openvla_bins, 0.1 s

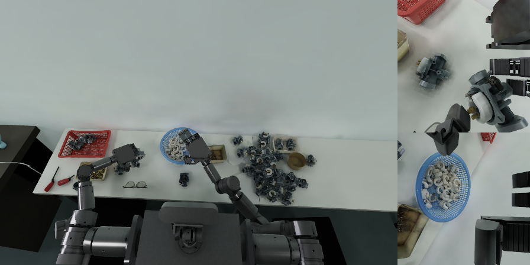R -64 77 1144, -37 9 92, 1 100 -9, 96, tips -59 -41 149, -90 -151 147, -65 -169 144, -6 -90 64. L -414 182 1303, -22 61 76, 43 -64 63, 56, tips -57 75 134, -73 154 130, -33 138 122, -11 105 33. Camera 1284, 0 -57 -82

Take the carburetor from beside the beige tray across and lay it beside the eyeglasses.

128 128 128 128 128 128 204 128 128 128 128 128 128 128 128 128 128 128 128 128 128 128 128 128 128 72 128 128 128 128 128 128 128 128 128 128 128 128
